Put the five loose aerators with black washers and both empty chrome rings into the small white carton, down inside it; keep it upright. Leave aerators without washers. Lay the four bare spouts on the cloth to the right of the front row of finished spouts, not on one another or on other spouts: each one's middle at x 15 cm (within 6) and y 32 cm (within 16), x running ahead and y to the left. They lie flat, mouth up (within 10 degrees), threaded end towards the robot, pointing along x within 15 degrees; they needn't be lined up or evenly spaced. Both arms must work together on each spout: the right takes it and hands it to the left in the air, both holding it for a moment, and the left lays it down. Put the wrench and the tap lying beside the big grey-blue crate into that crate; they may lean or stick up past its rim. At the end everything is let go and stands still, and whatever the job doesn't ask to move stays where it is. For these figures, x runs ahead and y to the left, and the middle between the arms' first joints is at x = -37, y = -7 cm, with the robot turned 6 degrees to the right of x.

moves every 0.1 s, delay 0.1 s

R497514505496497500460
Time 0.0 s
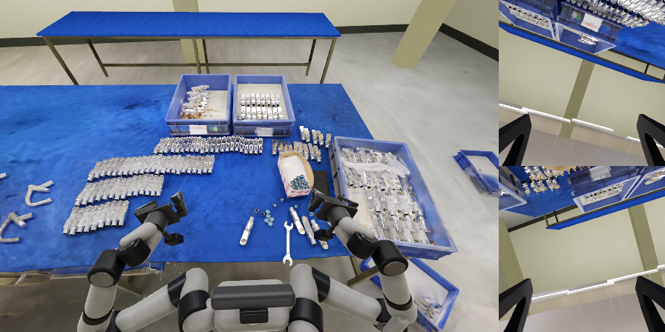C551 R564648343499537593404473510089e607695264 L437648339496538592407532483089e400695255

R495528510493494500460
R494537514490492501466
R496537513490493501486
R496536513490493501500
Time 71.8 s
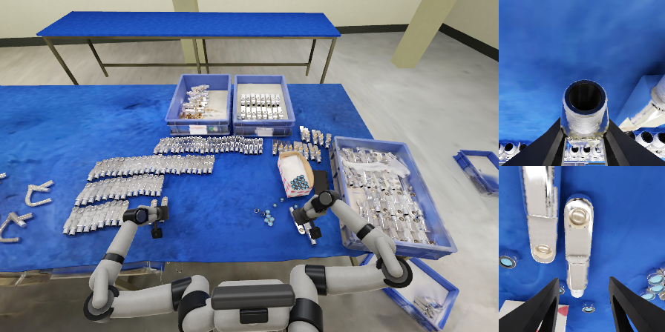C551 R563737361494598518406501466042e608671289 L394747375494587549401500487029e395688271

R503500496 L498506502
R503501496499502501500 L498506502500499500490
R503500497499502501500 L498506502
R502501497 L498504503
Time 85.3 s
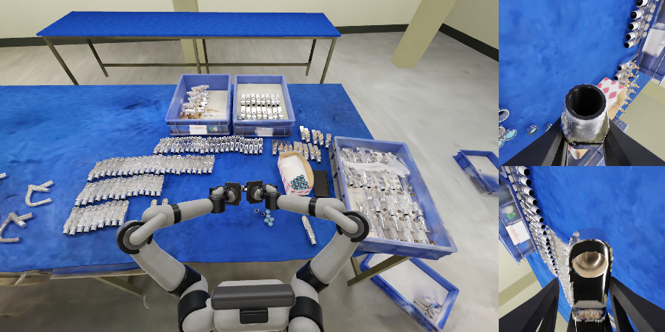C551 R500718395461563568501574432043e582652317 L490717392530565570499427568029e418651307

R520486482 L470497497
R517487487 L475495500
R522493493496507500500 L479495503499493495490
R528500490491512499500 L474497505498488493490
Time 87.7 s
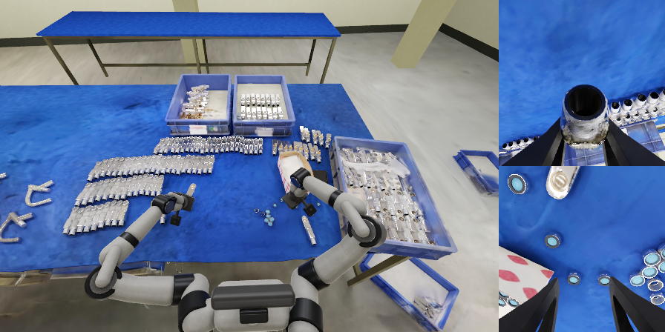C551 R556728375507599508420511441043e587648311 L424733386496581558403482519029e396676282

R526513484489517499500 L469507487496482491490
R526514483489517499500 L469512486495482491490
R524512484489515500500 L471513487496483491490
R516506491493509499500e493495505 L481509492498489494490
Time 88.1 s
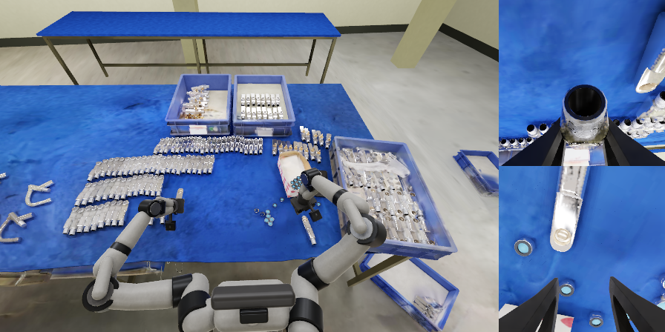C551 R568734369507599489407502463043e587648312 L411737380493585552400497493029e395682276

R509505493495506500500e492493505 L491514495498495497490
R505505493496505500500 L496518498
R505503494497505500500 L497518500500498500490
R505503495497505500500 L497514501
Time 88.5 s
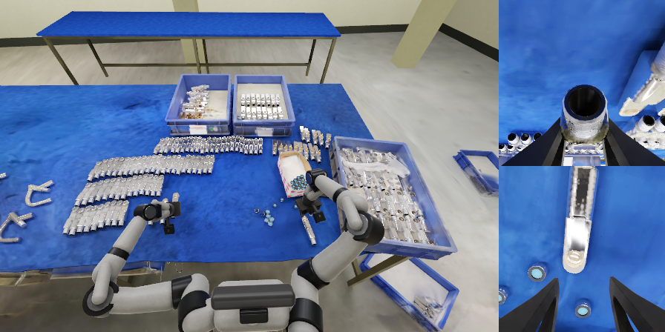C551 R571736366506598482405500470043e585647313 L408744378494586550401500488029e395685273

R506502498498504500500 L497512500
R505502498498503499500 L498508501500499500490
R504503496497502500500 L500507502
R504503495497502500500 L499505503
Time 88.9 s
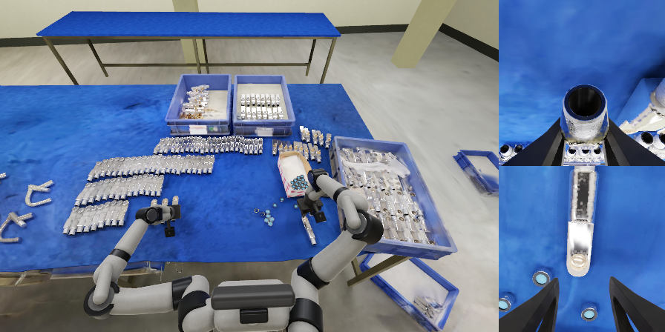C551 R573736366505598481403500474043e584647314 L408748377493587549401500486029e395686273

R503504495497502500500 L498505502
R504504494497503500500 L498507501
R503503495497502500500 L498506501501499499490
R502502496 L499502502
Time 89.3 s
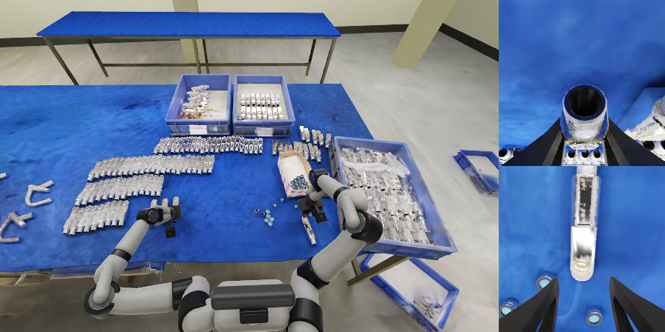C551 R574737366505598479403500477043e584647314 L408751377494587549401501486029e395686274

R500502497 L499499503e499495502
R500502497 L498498503e499495502
R500502497 L500494504
R499502497 L500496503
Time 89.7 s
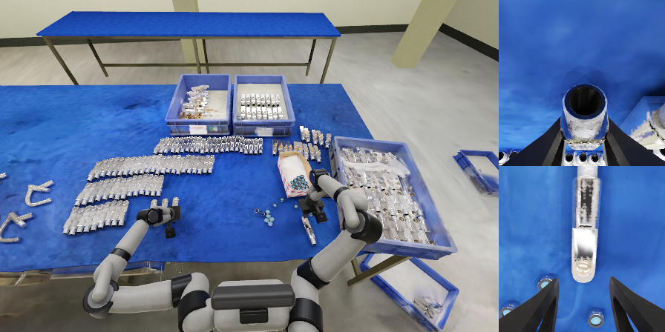C551 R574737365504598479403499477043e584648315 L407752377493587549401501485029e394685274

R500501498 L501497502
L501497502
L500497502
hold
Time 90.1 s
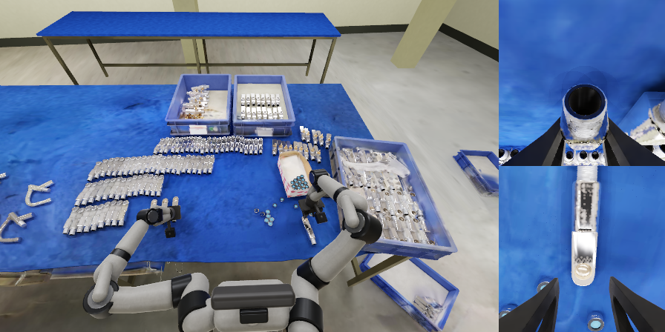C551 R574737365505597478403499477043e584648315 L407750377493587550401501485029e394686274

hold
hold
hold
hold
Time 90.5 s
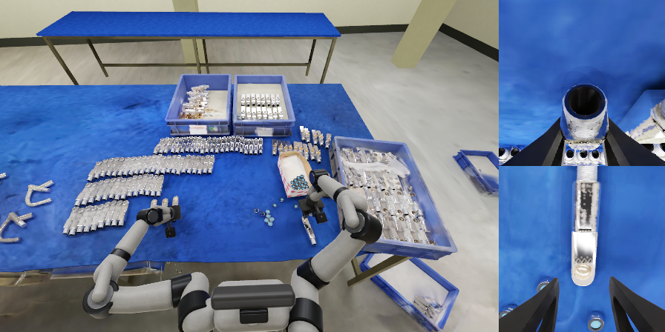C551 R574737365505597478403499477043e583649316 L407750377494587550401501485029e394686274

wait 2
R500509500498501499500 L500500500500500500518
R500519500496502499500 L500500500500500500518
R498524499495502499500 L500489497500500500517
R498523499495502500500 L500482494
R499516501497502500500 L501482494
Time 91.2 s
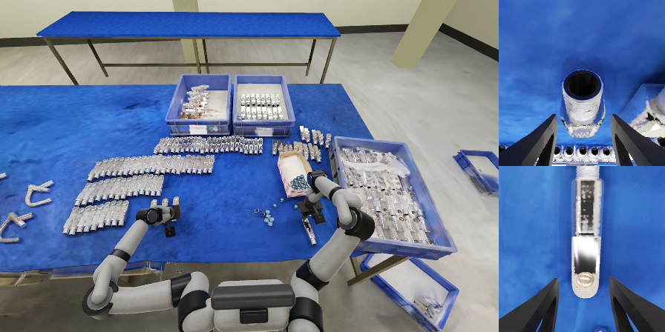C551 R575743365506596473402500479043e582652319 L407748377493586550401501485045e394686273

R500513501498501500500 L502484495
R499510500498501500500 L502489493
R499509500 L501490494
R499507500498500499500 L501491496
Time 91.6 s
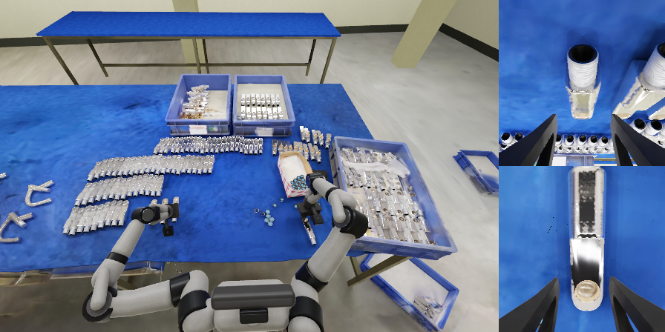C551 R575749365505595469402500482043e580656322 L407741376493586550401501485045e394688271

R499506501 L501493496
R498506500499501500500e501509502 L501494496
R498505500e502508501 L501496496
R499505500499500500500 L502495496
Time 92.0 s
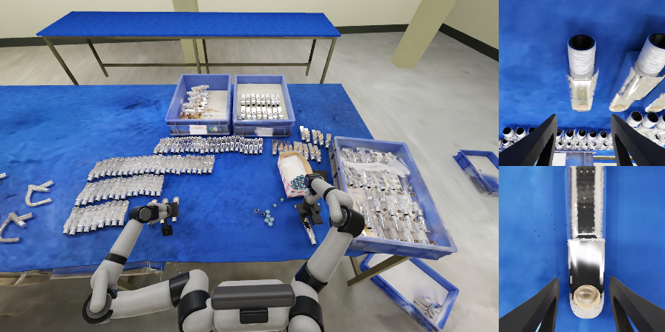C551 R574751365505594468402499483043e579658323 L407738375493586550401501485045e394689270

R500506501498500499500 L502494496
R499505501 L502496496
R498503501 L501499497
L501502497
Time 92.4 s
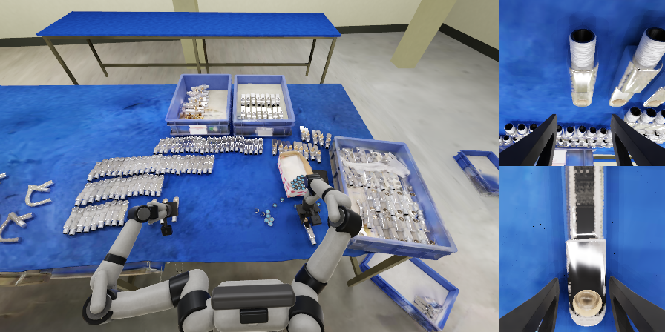C551 R575753365505594466401500484043e579660324 L407737375493586551401501485045e394689270

L501502497
L501502497
L501501497
L501501498
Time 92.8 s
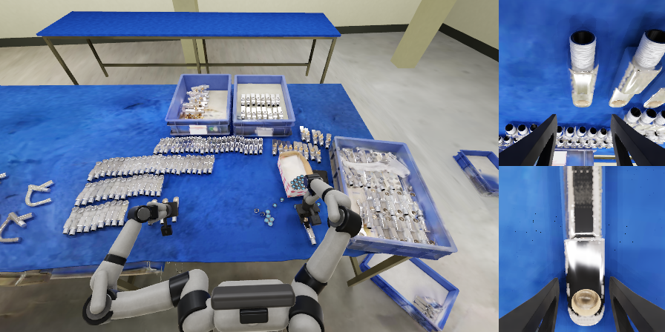C551 R574753365505594466401499483043e579661324 L407737374493586550401501485045e394689270

hold
hold
hold
R500499500500500500460
R500499500500500500460
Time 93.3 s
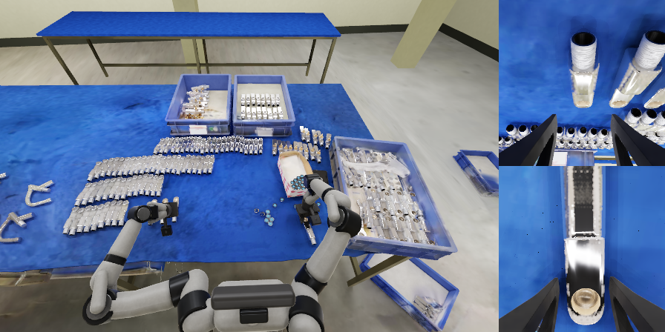C551 R574753365506594466401500483030e578661324 L408737374493586550401501485045e394689270

R500499500500500500470
R500499500501500500473
R500500500500500500472
R500500500500500500472
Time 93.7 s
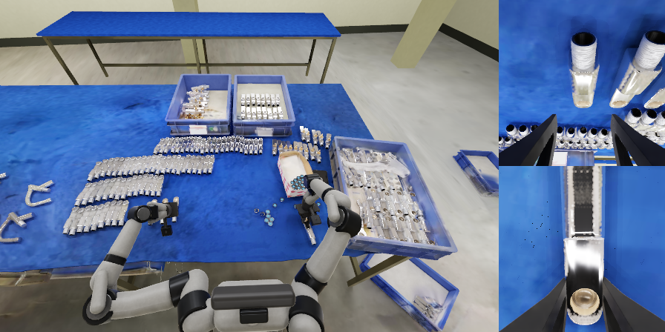C551 R574753365506594466401500483028e578660324 L408737374493586550401501485045e394689270

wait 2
R500486500 L509496502497502504510
R500471500 L518492504495504507510
R494461503502501502490 L525487506495506509506
R486462507504502505490 L525487507495505509500
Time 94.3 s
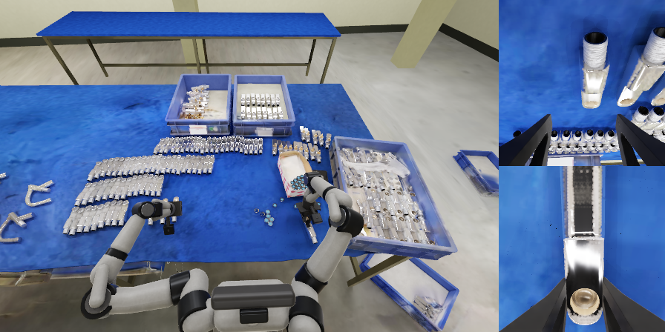C551 R574744366506594467402500482028e578656323 L413734375490589545401493490054e395681275

R483469505503502505490 L522490506495504509500
R476480507505503507490 L522490506496505509500
R468488509506503510490 L523490505496505509500
R466492512508503510490 L524491504495505509500
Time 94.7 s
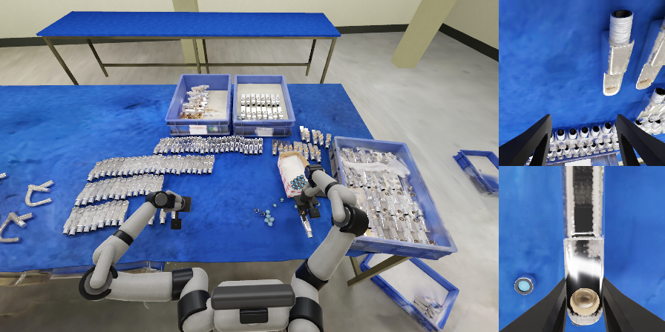C551 R564736369494596473402490486028e577649320 L423730377483590540402482498054e398666284

R466492512507504509490 L525489503495506509500
R464489513507505510490e503496495 L526488503496507509500
R466490513507506509490e506499495 L527486504498507508500
R478494508505504506490 L516491504499504505500
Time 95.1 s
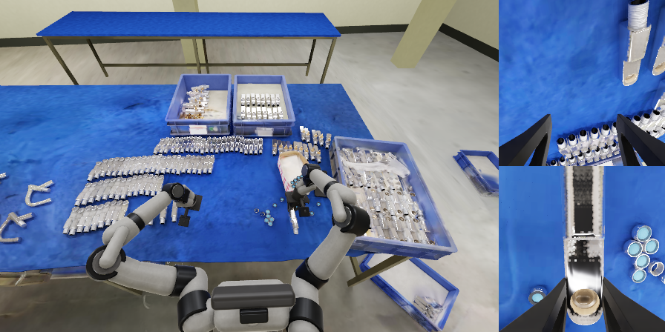C551 R549733373479596483403477491028e577646319 L434726377477591535404472509054e405654292

R480495506503504505490 L516492502500504505500
R471489510505506508490 L523490500499506505500
R465487513506508509490e505499495 L530487500499508506500
R467487512504509508490e507502495 L531487497500510506500e517485509
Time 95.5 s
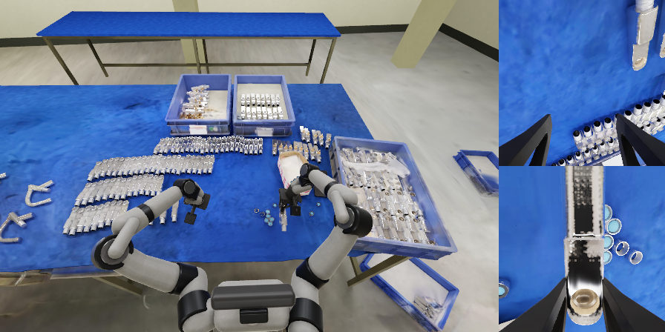C551 R539730376470595490405470496028e578645318 L443722378473590535408466517054e411647297

R465487511503511510490 L532488494500511505500e515488507
R471491508502510508490 L528492492500509505500
R472488507501510507490 L527493490500509504500
R472485509501511507490e506501496 L530489489502511503500
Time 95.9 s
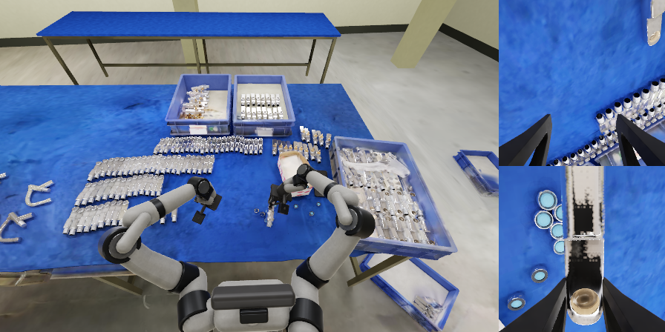C551 R526725379457590498410457509028e579645317 L455718375473588539413460530054e417641299

R476487507500510506490e510506495 L528489491503510502500
R477487504498511508490 L528492488503511500500
R478490503496513508490 L530492486503512499500e498502497
R480491502496510506490 L526492488503510499500e497504498
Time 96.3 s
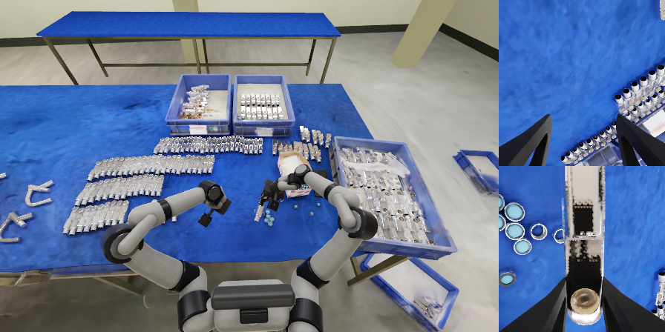C551 R516721381448586502417449523028e580645315 L467713370478585547421456542054e419639298

R483491502495511504490e506503497 L523493487504509498500
R482493500493513505490e509506496 L524496483504511498500
R484493498494510506490 L522495486503509498500
R488498496493509504490 L521493490503508497500
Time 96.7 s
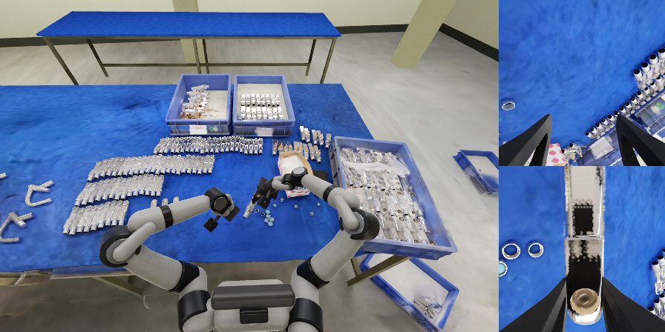C551 R509718381444583504424447539028e581644314 L477711364486583554427455551054e418640297

R487499494492509504490 L523493488504509497500e494512501
R488499494492508503490e506506498 L524493487504510497500e493515502
R494499498496505501490e508509498 L510501493501504498500
R494499497496504503490 L507501495500503498500
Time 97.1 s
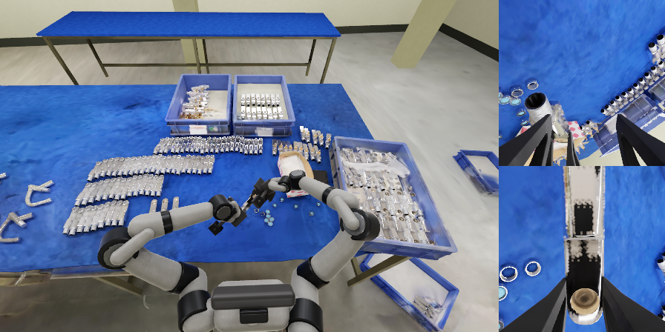C551 R505717379442582502430449550028e581645314 L484709360494581558431454557054e417642297

R496502496495505502490 L511496495502504498500
R494501495495504502490 L512497494502504498500e497511503
R496501497496503501490e505507500 L510498495501504499500e496514505
R496500498496503501490e506508499 L506500496500502499500
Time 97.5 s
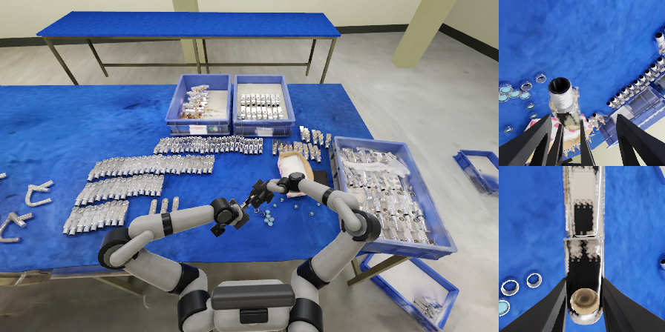C551 R504718378442581501433451556028e583646314 L489707358499579561435453560054e416644297

R496500497496503502490 L505499498501502499500
R498501498497503502490 L507498497
R497499498497502502490 L507498497501502498500e498510504
R496499498497503502490 L507499497501503498500e497513505
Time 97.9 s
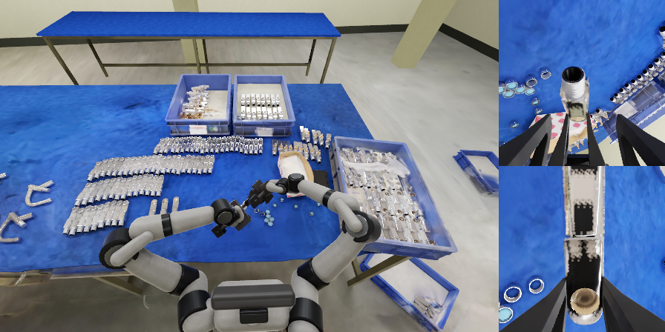C551 R503718377440580499436452560028e584648314 L491706356501578563436452561054e415647298

R498500499 L503502498
R498500499e503504499
L500498502
L500498502
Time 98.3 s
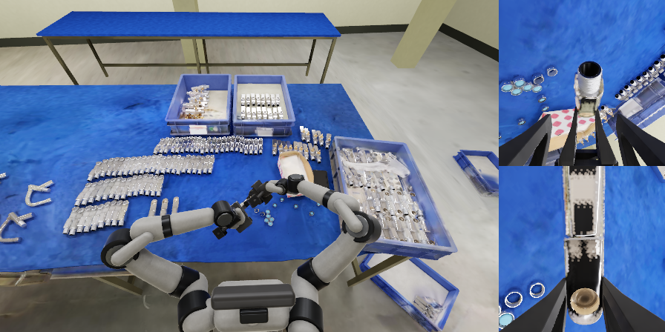C551 R502719376439580499437453562028e584648314 L492707355503579562437454562054e415649299

L500498502
L500499502
hold
hold
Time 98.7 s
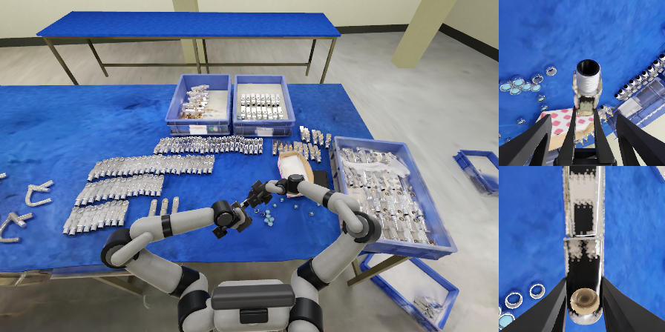C551 R502719376439580499437453562028e584649314 L492707356503578562437453562054e415649299

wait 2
L501508507
L501514513
L502518512
L501513505
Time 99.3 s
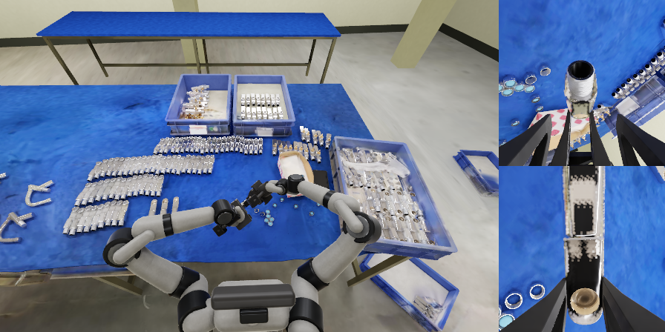C551 R502719376439579499437453562028e584649314 L491710360503577563437452561054e415651301

L502510504e501510507
L502510506e502510508
L501511505
L501510503
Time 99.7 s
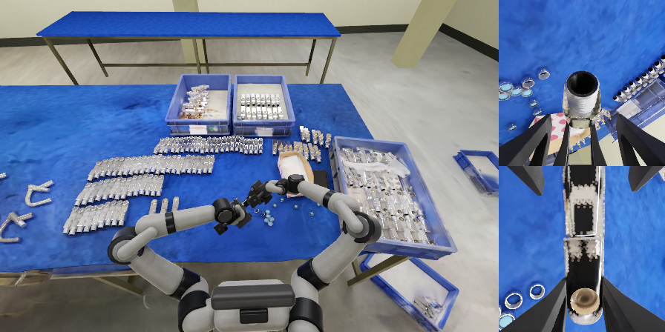C551 R502719376439579499437453562028e584649314 L492713362503578563436453561054e415654303

L501508504
L501509504
L501509504
L501508503
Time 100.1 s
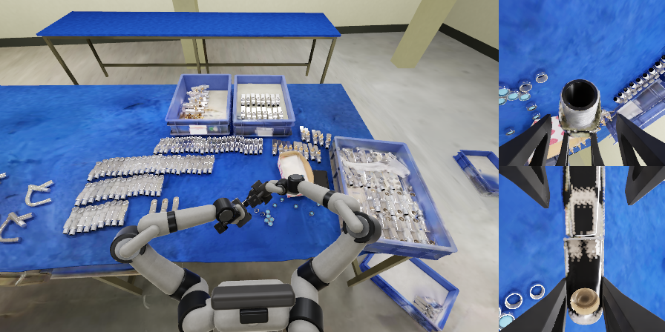C551 R502719376439579499437453562028e584649314 L491715364503577563437452561054e415655304

L501506500
L502503500
L502502500
L502503499
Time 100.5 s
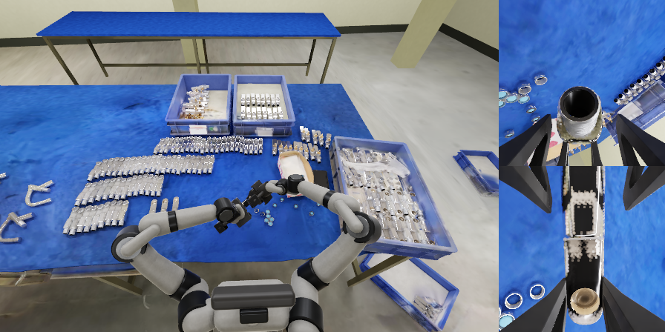C551 R502719376439579499437453562028e584649314 L491715365503578563437452561054e416656304

L501503499
L501503499
L501502499
hold
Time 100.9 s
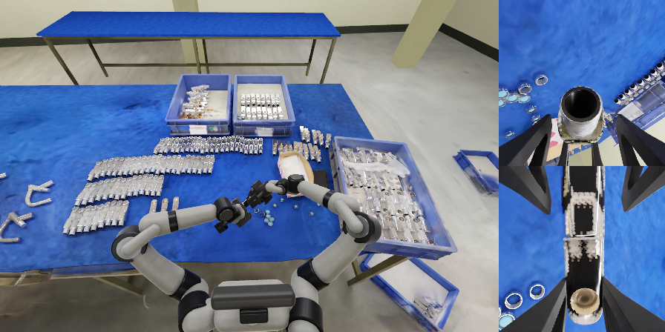C551 R502719376439579499437453562028e584649314 L491716365503578563437453561054e416656305

hold
hold
hold
L500500500500500501460
L500500500500500501460
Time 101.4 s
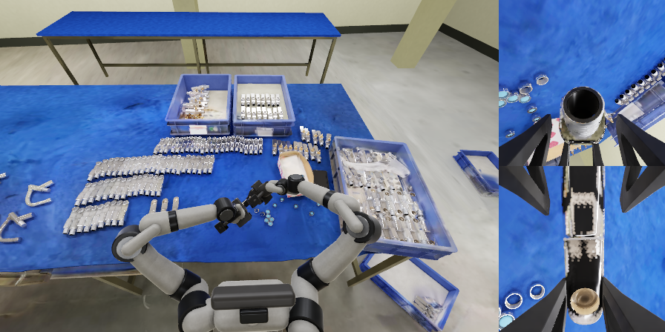C551 R502719376439579499437453562028e584649314 L492716365503578562437453562041e416656305

L500500500500500500460
L500500500500500500472
L500500500500500500472
L500499500500500500472
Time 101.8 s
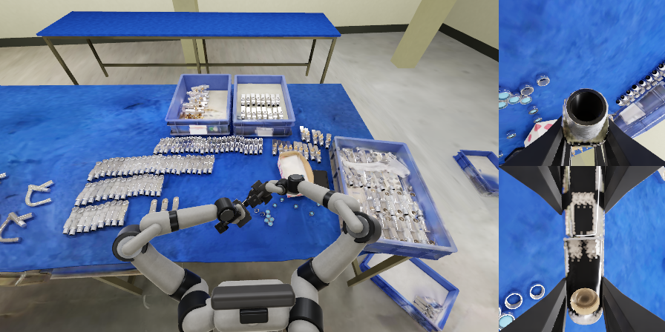C551 R502719376439579499437453562028e584649314 L492717365503578562437453562029e416656305

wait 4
R500500500500500500515
R500500500500500500515
R500500500500500500515
hold
hold
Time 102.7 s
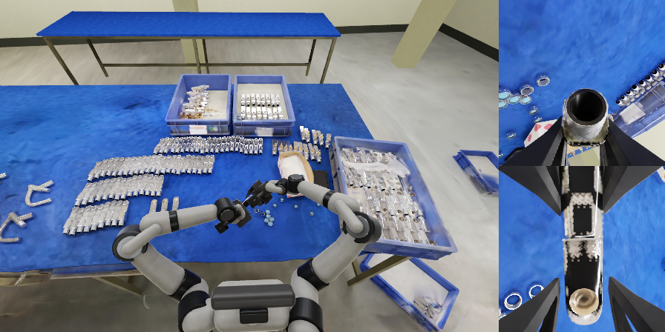C551 R502718376439579499438453562042e585649314 L492717365503578562437453562029e415656304

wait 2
R509494502 L487499492
R517487504 L475499483500498499490
R514489504 L480499486
R514491505501500498500 L480500504500495498490
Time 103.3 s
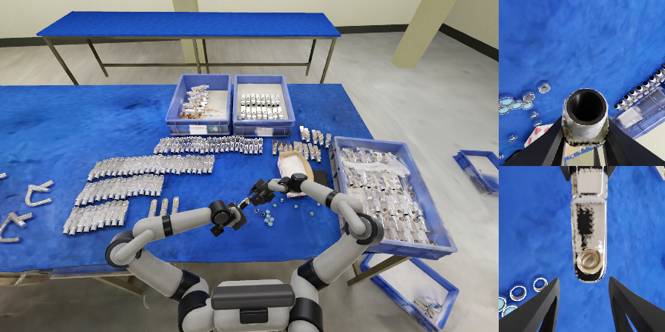C551 R506715378439579499438453563042e586649312 L486717360503580561435455561029e411659300

R519493504500500496500 L473503516499491497490
R525492507500501495500 L465504521498487496490
R516493505500501497500 L479504511498492498490
R513501503500501495500 L480504513499493498490
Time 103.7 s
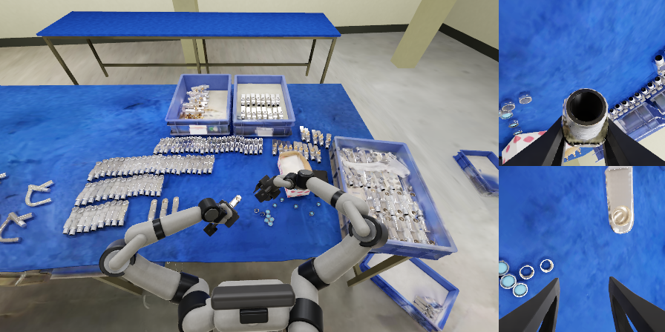C551 R512712380443582500437456564042e587647310 L476719365498581558426460554029e407663296

R515507502499502492500 L475504519499491497490
R520510504499503490500 L467506524498487496490e493504494
R513506502500502493500e502500498 L480505513498492497490e496497496
R513508502500502493500e502501498 L482502513500493497490
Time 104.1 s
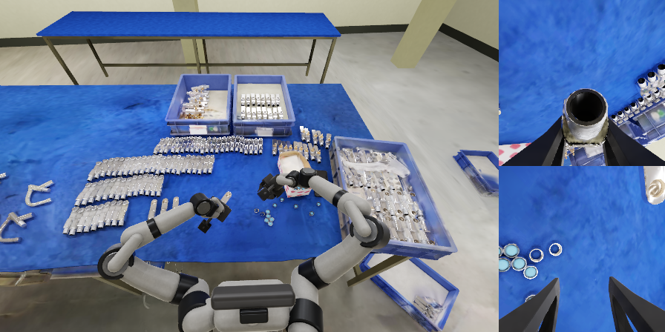C551 R518714382451587501435462566042e588646310 L465724370494584553418465545029e405666295

R515509503500502492500 L478498519501490495490
R518511503499503491500 L469505521499487494490
R520513504499503490500 L468508517500487494490
R521514505499503488500 L468510513500487493490e491506489
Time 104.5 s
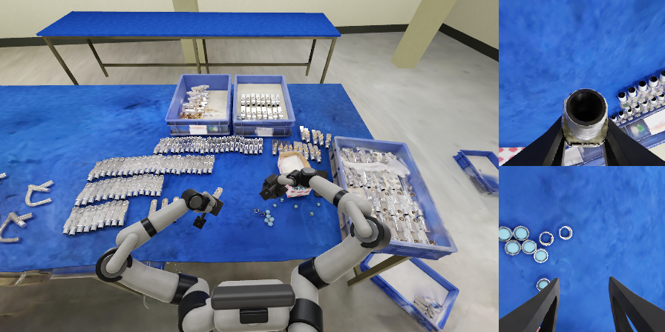C551 R523717384458591503435467568042e587646309 L457723376492584553411469535029e403667293

R518513505499503489500 L471509511500488493490e492502490
R518514507499503490500 L471506509502488493490
R521515509499503489500 L472502509504488492490
R519514508499503490500 L473507505502489493490
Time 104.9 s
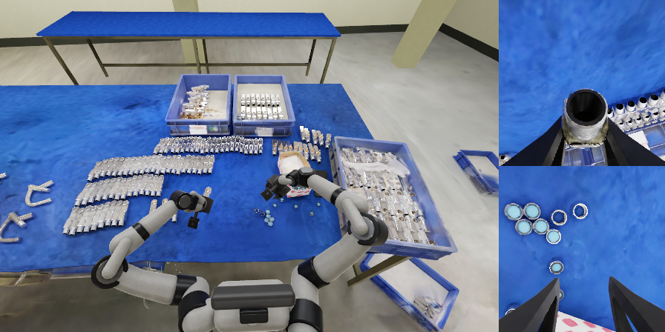C551 R529721386471595504433476571042e585644311 L445728379491585552404479519029e400671289

R518517507499503490500e497506507 L471513501501488493490
R521521509499504488500e498510509 L470513499503487491490e490516479
R516518508499503491500 L473509501503489493490e491512481
R513516508499502491500 L477508500503491493490
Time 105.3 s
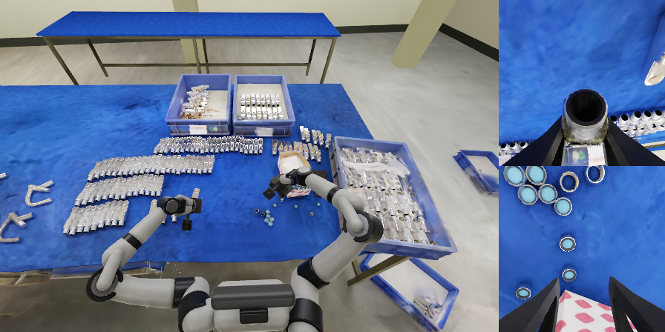C551 R536727390484599505435485574042e583646314 L432735379491586551401489501029e397678281

R515516510499503490500 L478507502505490493490
R515517509499503490500e498512509 L474513500504489493490
R513515505499502492500e503515506 L484520498501493495490
R509513503499501495500 L493519501501497497490
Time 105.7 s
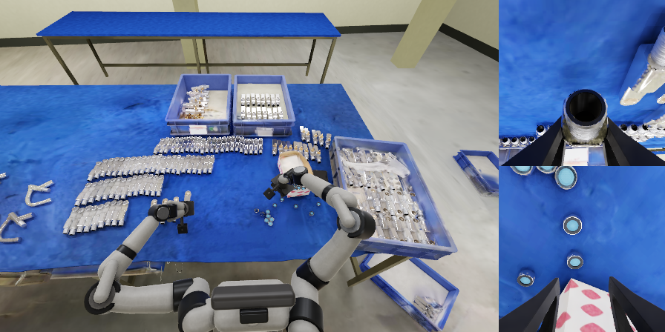C551 R541733394498600505436494577042e580648317 L423741378492585552401499488029e395685275

R510509504500501496500 L497516502
R507506504500501496500 L498512502e498497501
R506506503499501496500e503511502 L499510501e498495502
R506506502499501496500e505513502 L502502503502500500490
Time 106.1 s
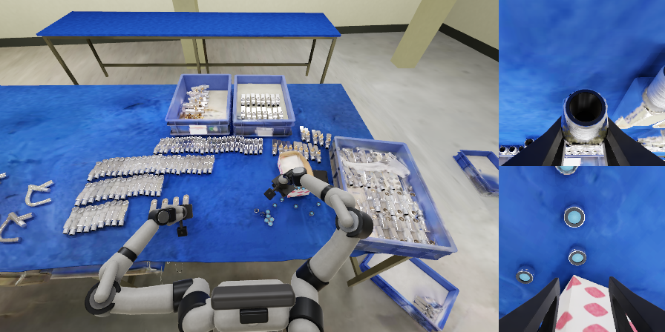C551 R544735396502600506437497578042e581651318 L421748377492586551401499486029e395686274

R504507501 L502494508504500499490
R506506502 L500500505
R504504502500501498500 L500505501
R504504502 L500506501
